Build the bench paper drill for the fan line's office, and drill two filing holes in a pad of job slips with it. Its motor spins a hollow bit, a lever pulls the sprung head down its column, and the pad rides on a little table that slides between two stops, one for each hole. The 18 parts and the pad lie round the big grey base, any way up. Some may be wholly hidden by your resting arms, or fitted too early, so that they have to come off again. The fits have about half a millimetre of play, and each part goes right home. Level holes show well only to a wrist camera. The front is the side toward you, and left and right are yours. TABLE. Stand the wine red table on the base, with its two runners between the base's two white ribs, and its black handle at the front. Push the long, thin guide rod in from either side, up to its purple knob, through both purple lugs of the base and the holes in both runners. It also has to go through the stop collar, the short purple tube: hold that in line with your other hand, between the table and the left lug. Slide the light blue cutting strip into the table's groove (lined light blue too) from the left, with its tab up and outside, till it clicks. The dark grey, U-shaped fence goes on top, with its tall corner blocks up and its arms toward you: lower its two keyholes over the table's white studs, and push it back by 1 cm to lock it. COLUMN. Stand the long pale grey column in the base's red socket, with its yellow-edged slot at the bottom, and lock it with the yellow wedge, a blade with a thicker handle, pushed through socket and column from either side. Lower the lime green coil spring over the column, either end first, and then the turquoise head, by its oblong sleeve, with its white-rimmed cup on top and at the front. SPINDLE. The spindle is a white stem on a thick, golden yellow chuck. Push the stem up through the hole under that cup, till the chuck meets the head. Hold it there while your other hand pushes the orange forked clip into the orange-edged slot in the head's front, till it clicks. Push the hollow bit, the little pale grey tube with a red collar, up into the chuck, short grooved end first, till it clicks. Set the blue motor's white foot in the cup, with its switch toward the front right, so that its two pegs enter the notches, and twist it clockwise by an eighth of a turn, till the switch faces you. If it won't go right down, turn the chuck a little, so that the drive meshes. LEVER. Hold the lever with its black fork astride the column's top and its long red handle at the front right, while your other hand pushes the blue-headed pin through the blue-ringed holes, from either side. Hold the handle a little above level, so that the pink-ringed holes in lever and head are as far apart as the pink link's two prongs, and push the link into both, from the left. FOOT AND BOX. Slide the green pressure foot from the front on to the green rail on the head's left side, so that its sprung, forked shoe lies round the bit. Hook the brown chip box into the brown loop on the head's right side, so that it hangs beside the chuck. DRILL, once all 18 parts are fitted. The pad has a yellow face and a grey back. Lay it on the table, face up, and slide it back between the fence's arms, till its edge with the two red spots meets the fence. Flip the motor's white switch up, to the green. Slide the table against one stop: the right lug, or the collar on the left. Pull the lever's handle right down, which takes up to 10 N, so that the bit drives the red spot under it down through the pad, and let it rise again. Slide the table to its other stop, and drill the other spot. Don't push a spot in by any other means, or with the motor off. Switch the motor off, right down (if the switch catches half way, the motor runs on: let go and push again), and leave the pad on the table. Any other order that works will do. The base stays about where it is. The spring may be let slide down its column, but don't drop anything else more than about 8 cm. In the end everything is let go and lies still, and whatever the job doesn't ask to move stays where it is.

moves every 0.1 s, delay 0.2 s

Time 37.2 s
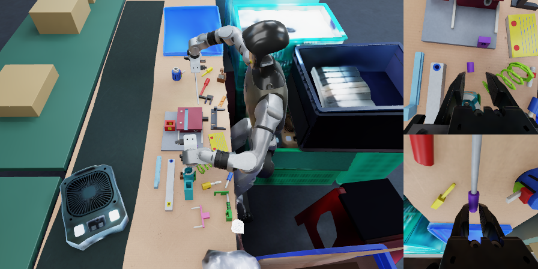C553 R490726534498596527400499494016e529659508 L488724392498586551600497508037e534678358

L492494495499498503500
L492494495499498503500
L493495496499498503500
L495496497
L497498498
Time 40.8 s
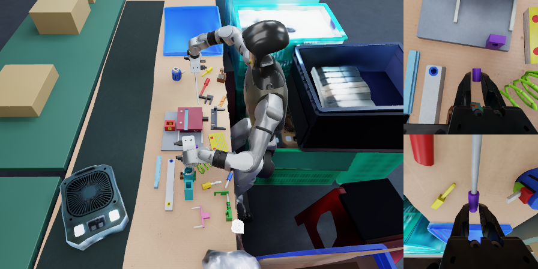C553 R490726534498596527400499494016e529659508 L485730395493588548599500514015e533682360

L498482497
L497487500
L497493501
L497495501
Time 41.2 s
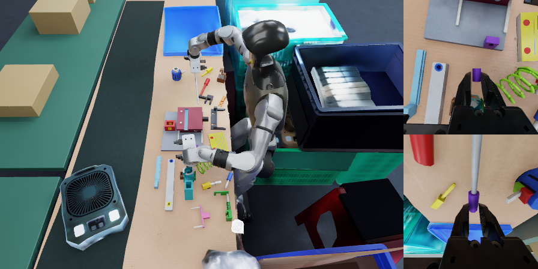C553 R490726534498596527400499494016e529659508 L486726393493587548599500514015e533680359

L497495501
L497495501
L497495501
L498496501
L499497500
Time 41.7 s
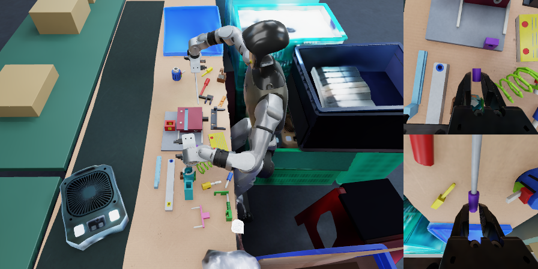C553 R490726534498596527400499494016e529659508 L485726394493587549599500514015e533680359

hold
hold
hold
hold
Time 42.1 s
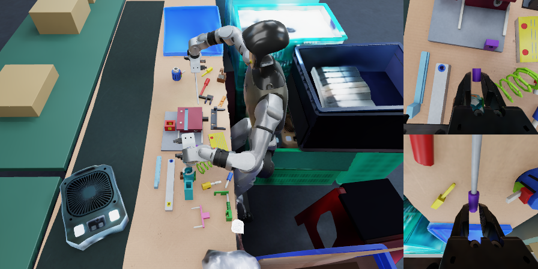C553 R490726534498596527400499494016e529659508 L485725394492587549599501514015e533679359

R501501496500502500490
R502502493499504500490
R503504490499504500490
R504505490499504501490
R504505491499503500490
R503504492
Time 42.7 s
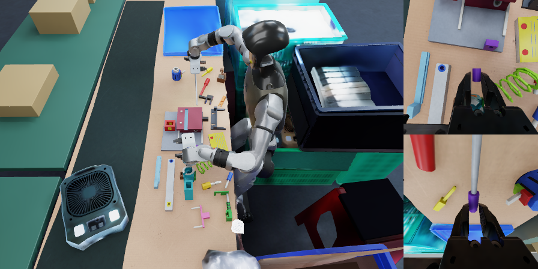C553 R491727532499596528400500498016e529659508 L485725394492587549599501514015e533679359

R502504492499502500490
R503505492499503500490
R504504493499503500490
R503503495
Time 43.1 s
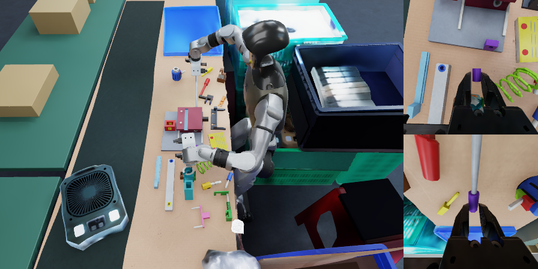C553 R492728530500596528400500500016e530658508 L485725394492587549599501514015e533679359

R501502497
R500501498
R500501498
R500501498
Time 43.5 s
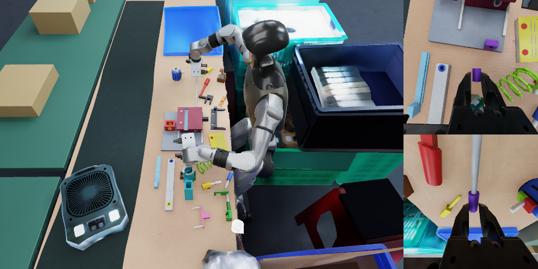C553 R493728529500596527400500502016e530658508 L485725394492587549599501514015e533679359

R500501498
R501501498
hold
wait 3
L501496504501501501490
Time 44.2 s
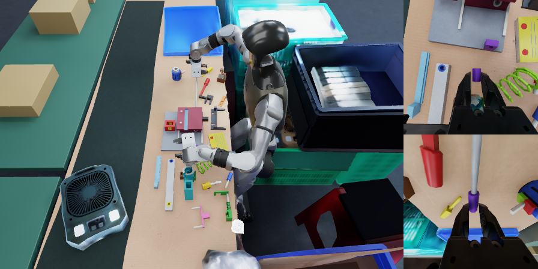C553 R493728529500596527400500502016e531658509 L485725394492587549599501514015e533679359

L502491508502501501490
L503488511503501501490
L504488511503501501490
L504488511503502502490
L504488512503502502490
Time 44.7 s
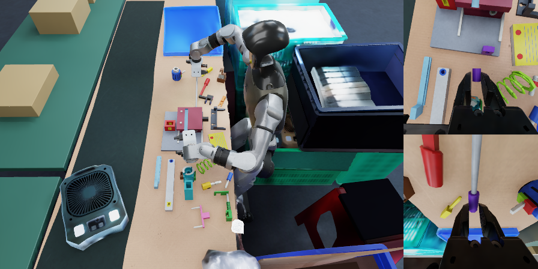C553 R493728529500596527400500502016e531658509 L486721397492585551599502513015e534679358

L504493508
L504495509502501501490
L504496512503501501490
L505496515504501501490
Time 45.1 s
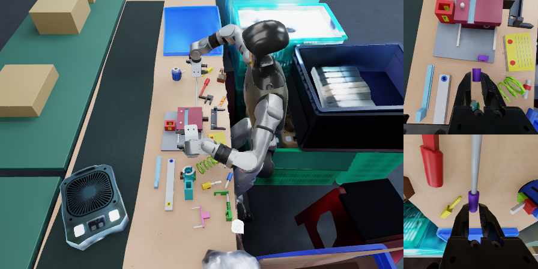C553 R493728529500596527400500502016e531658509 L487718400491584554599504511015e534678358

L506496517504502501490
L506496517504502502490
L506496517505502502490
L506496516505502502490
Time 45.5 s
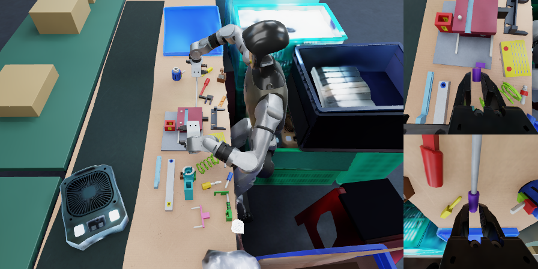C553 R493728529500596527400500502016e531658509 L489716405491581557599506509015e534679358

L506497516504502502490
L506498517504502502490
L506499517504502501490
L506499517505502501490
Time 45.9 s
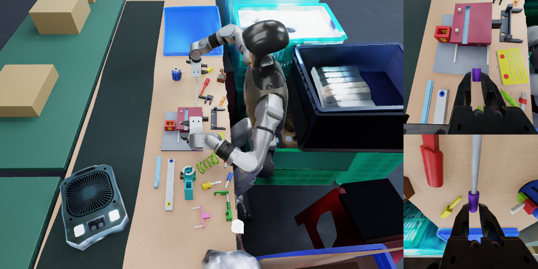C553 R493728529500596527400500502016e531658509 L490714410490578561599508506015e534680359

L506499517505503502490
L507499518504503502490
L506499517504502502490
L507500517504502501490
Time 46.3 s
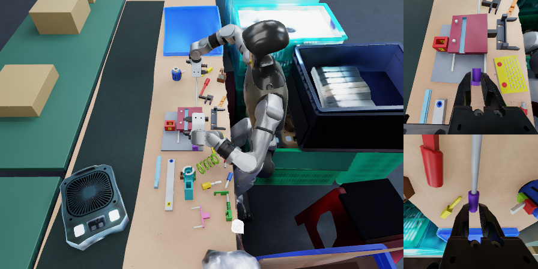C553 R493728529500596527400500502016e531658509 L492713416489575566599511504015e534682360

L507502517504503501490
L508502518504503501490
L508502518504503501490
L508502517504503502490
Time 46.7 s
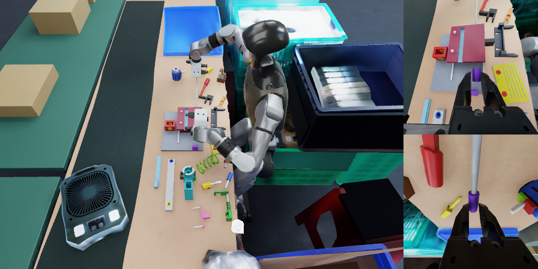C553 R493728529500596527400500502016e531658509 L493712422489571570599513502015e534684361

L508503517504502502490
L507502516503502502490
L507502517503503502490
L507503517503503502490
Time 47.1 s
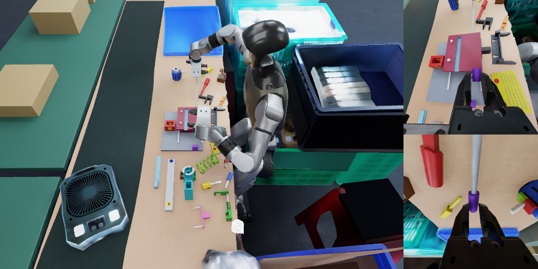C553 R493728529500596527400500502016e531658509 L496712428490567574599515500015e534687363

L507503518504503503490
L507502518504503503490
L508503518504503502490
L508503518504503502490
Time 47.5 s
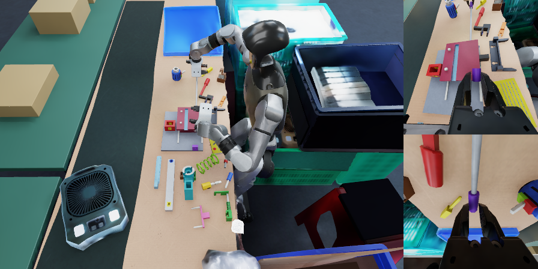C553 R493728529500596527400500502016e531658509 L497712433490563577598517499015e533689365

L508503517503503502490
L508503517503503503490
L508503518504503503490
L508503518504503503490
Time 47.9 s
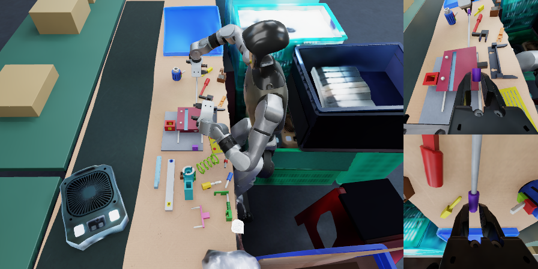C553 R493728529500596527400500502016e531658509 L499713438490560579598520497015e533691368

L508503518504504502490
L508504518504503502490
L508504518504503502490
L508504517504503502490
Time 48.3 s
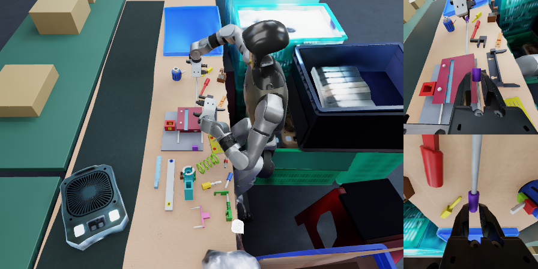C553 R493728529500596527400500502016e531658509 L501713444491556583597523495015e533694370

L508505517503503502490
L509505518503503502490
L509505518504503502490
L509505518504503502490e505510512
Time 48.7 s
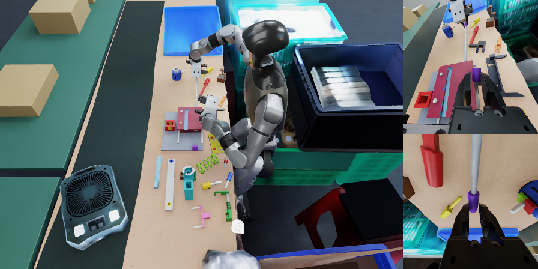C553 R493728529500596527400500502016e531658509 L502713449492552585596526494015e533696373

L509505518504503502490
L508505516503503503490
L509505515503504503490
L509504513503503502490
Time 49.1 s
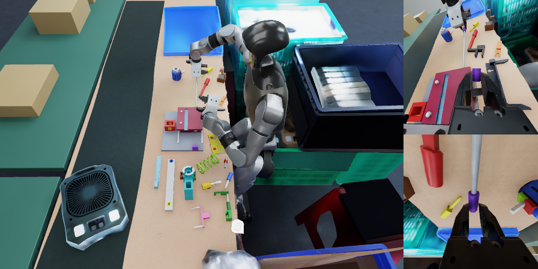C553 R493728529500596527400500502016e531658509 L504715454492548587595529493015e534698376

L509505513503503501490
L508505512502502501490
L508505511502502501490
L508505511502503501490
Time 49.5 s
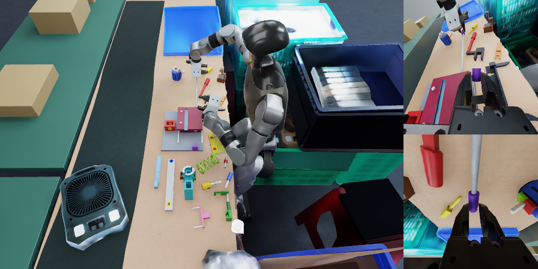C553 R493728529500596527400500502016e531658509 L505716457492546589595531492015e534699378

L508505510502503501490
L508504510502503501490
L508503509502502501490
L509503510502502500490
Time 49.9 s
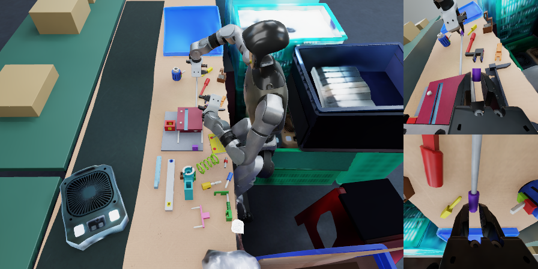C553 R493728529500596527400500502016e531658509 L505717459493544589594532491015e535700380

L509503509502502500490
L508503509502503500490
L508503509502503501490
L508503510502503501490
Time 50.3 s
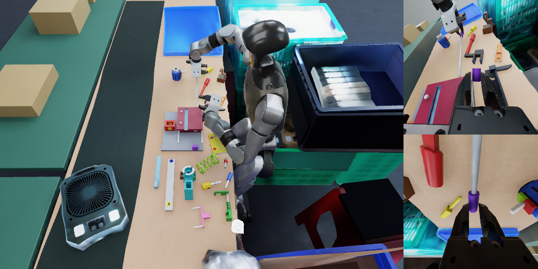C553 R493728529500596527400500502016e531658509 L506718461493543590594533491015e535701381

L509503510502502501490
L509503509502502501490
L509502509502503501490
L509502509502503501490
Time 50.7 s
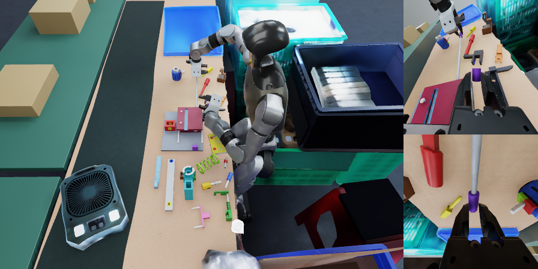C553 R493728529500596527400500502016e531658509 L506719463493542591594534491015e535701382

L508501508502503500490
L507500506
L507500505
L508499505
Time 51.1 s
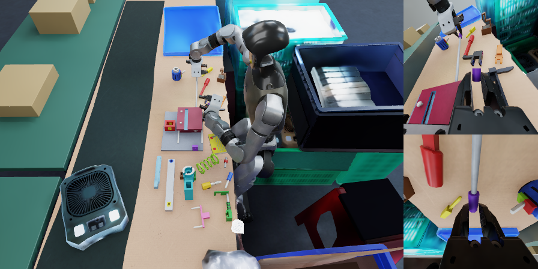C553 R493728529500596527400500502016e531658509 L506720464494541591593534491015e535701382

L507499505
L506499504
L504500503
L503500502
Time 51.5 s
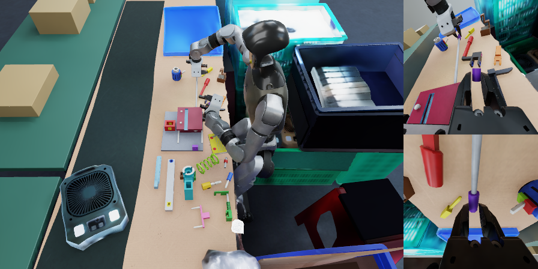C553 R493728529500596527400500502016e531658509 L508720465495540591593534490015e535702383

hold
hold
hold
hold
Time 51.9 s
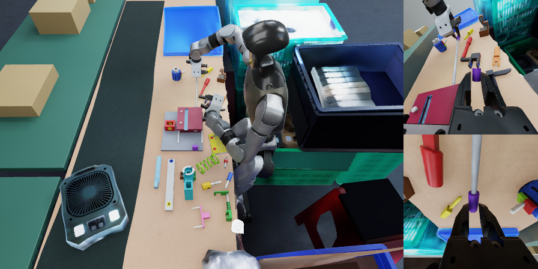C553 R493728529500596527400500502016e531658509 L508720465496540591593534489015e535702383

R499501500
hold
hold
hold
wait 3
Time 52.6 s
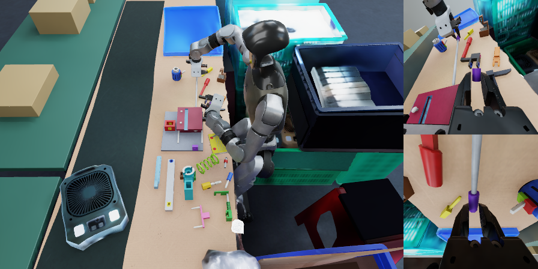C553 R493728529500596527400500502016e530658508 L508720465496540592593534489015e535702383

R500500499
R500500495
R500500490
R500500488
R499499488
R499499489
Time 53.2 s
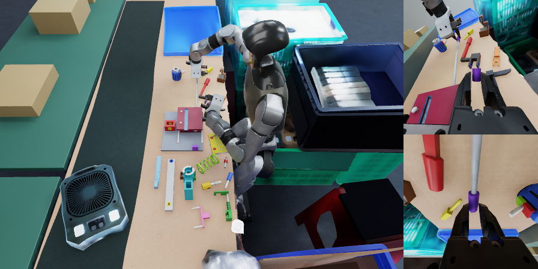C553 R493729526500596527400500502016e530658508 L508720465496540592593534489015e535702383

R499498491
R499498493
R499498494
R499498493
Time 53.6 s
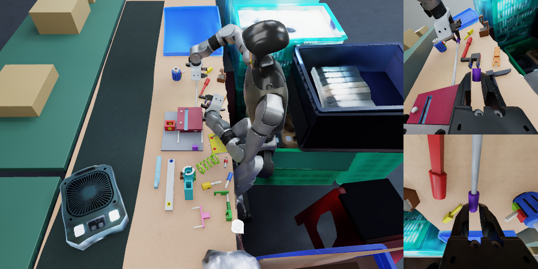C553 R493729523500596526400500502016e530658508 L508720465496540592593534489015e535702383

R499498493
R499498494
R499498497
R499498498
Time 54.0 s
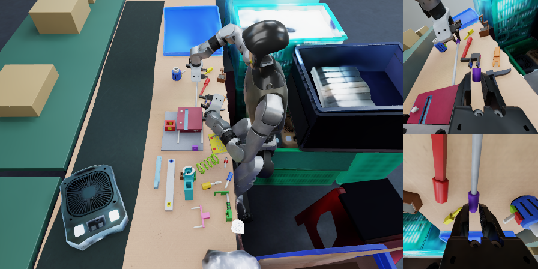C553 R493729521500596527400500502016e530658508 L508720465496540592593534489015e535702383

R499498499
R499498499
R498498499
R499498499
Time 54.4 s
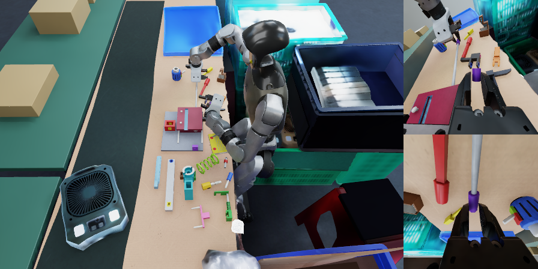C553 R493729521500596527400500502016e530658508 L508720465496540592593534489015e535702383

R499499500
R498499499
hold
hold
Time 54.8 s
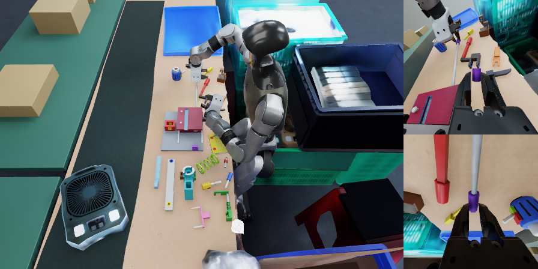C553 R493729521500596527400500502016e530658508 L508720465496540592593534489015e535702383

hold
hold
hold
hold
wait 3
